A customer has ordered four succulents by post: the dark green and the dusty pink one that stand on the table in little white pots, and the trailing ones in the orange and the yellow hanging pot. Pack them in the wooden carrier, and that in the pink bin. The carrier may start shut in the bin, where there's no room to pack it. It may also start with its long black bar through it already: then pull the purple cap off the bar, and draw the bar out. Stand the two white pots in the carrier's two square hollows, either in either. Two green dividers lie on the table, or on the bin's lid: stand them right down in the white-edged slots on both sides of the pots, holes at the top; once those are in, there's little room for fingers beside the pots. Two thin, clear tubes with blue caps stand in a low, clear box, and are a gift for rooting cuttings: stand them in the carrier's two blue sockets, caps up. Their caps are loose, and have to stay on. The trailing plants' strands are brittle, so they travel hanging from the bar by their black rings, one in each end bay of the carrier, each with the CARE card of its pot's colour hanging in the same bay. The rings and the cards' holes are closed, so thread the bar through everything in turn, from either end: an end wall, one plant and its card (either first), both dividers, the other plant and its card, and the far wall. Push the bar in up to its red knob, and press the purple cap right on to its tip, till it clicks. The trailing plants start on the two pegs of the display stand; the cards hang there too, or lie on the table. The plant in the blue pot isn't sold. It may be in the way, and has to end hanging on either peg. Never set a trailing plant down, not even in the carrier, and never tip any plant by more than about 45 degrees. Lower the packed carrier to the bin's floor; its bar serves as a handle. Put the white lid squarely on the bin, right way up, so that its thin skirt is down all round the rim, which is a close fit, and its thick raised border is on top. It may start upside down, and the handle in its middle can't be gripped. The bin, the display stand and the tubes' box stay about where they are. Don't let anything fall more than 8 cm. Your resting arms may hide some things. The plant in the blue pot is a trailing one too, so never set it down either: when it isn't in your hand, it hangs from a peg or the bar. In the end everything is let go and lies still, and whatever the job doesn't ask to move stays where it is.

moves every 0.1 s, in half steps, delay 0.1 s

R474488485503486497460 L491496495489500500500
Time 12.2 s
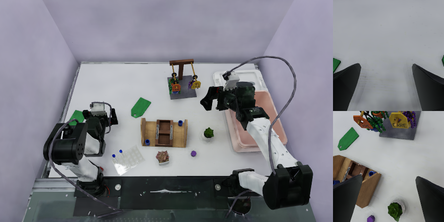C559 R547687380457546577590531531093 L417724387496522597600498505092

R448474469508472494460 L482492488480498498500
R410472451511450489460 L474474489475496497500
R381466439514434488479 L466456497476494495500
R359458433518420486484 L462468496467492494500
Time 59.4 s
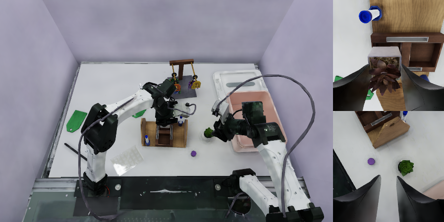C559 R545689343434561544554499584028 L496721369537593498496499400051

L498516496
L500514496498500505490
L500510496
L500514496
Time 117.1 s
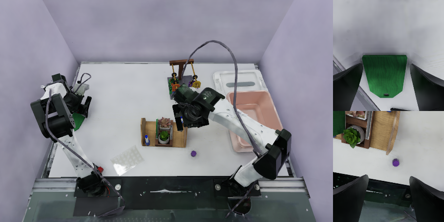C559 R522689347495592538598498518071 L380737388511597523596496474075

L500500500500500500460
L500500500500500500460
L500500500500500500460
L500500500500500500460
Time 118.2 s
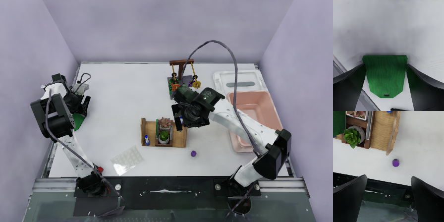C559 R521689348493592539598499520084 L380736388511597522596495474072

R352492581536418544500 L555410481479460485490
R338490585541410548500 L576414479470438480490
R335486584545406551500 L595424473460424476490
R336470579549404555500 L604434470454416472490
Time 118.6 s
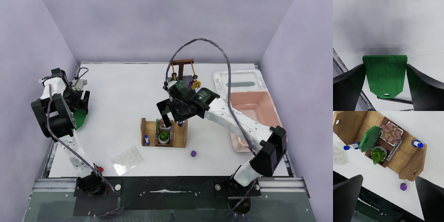C559 R504689357464582544586510551091 L386728387514597518599487492072

R337454581551404559500 L607446466449412467490
R339452578553404560500 L609452465449410465490
R341452570552402558500 L610448467449410465490
R346448566551404561500 L610442474450410464490
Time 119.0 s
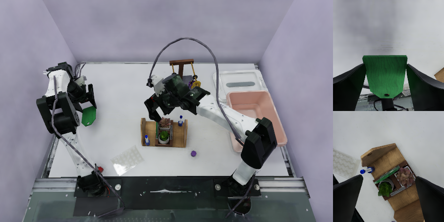C559 R481690370429562533552514585091 L402720385525597505590475537072

R351440564551406561500 L609438481451410466490
R377438553544424553500 L610434478450410464490
R401440539537440543500 L611430475450410464490
R439446515526460532500 L610430474450410464490
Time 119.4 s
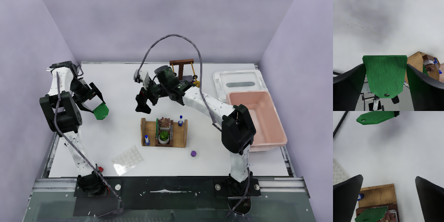C559 R463688381410541514518507598091 L417714384539592500563474573072

R464450502521472524500 L612428473448410463490
R483460496514482518500 L607422477453412465490
R488468498510486513500 L604416489460414467490
R489470500509490511500 L590430487466428471490
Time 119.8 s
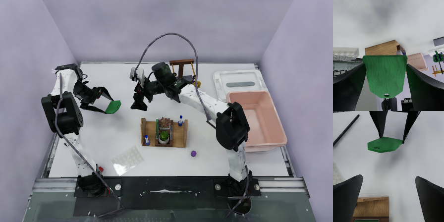C559 R459685381407535509510503599091 L432709381553585498525487596072

R491474499509490511500 L576448486470442476490
R492476501508492510500 L550462490480462482490
R494482502505494507500 L531470496487476490490
R497490503 L518470501496486495490
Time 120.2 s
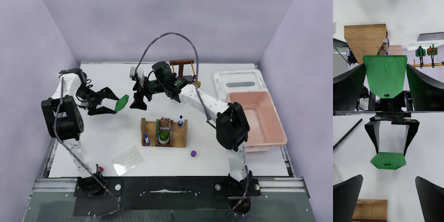C559 R458682381405531506506500600091 L440705380560580500503498600072

R499496503 L514470498498492496490
R500508500 L513470495
R502514499 L514470492
R502514499 L511472491
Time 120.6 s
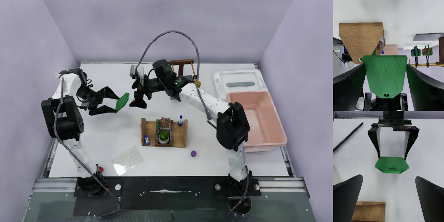C559 R458680381404529505505499600091 L441704382561579502499498600072

R502512499 L509478490
R502510499 L505488491
R502510499 L501498493
R502508499 L500502496
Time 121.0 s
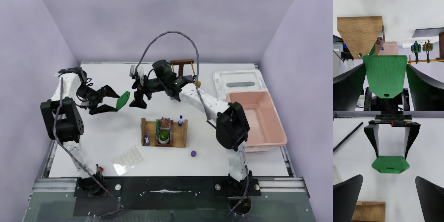C559 R458681381405529505505499600091 L442701381561579503499497600072

R502508499
R502506499
R502508499 L499504503
R502506499 L499504503
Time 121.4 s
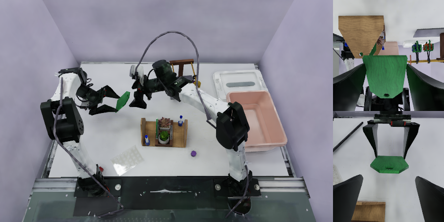C559 R458681381405530505505499600091 L442701380562579502499499600072

R502506499 L499504503
R502506499 L499504503
R502506499 L499504503
R502504499 L499504503
R500504500 L499504503
L499504503
L499504503
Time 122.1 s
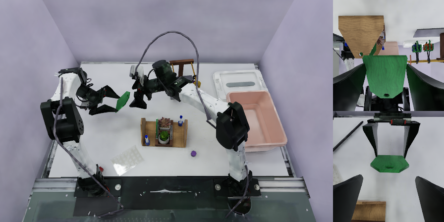C559 R458681381405530505506500600091 L442701380562579502499499600072

L499504503
hold
L499504503
hold
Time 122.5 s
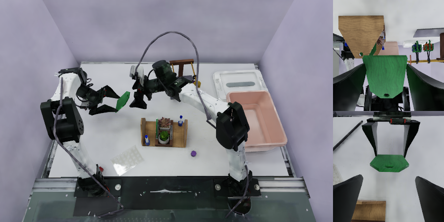C559 R458682381405530506506500600091 L442701380562579502499499600072

hold
hold
hold
hold
